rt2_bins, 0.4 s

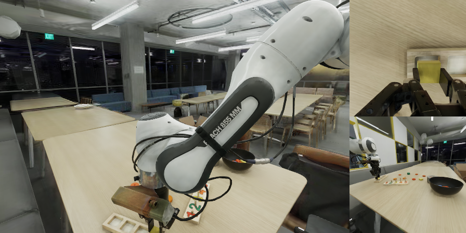R 506 323 43, 1 0 -100, 93 36 1, 30. Camera 180 566 482, 69 -68 -24, -70 -71 -1

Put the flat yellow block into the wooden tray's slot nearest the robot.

0 129 128 120 128 128 128 255
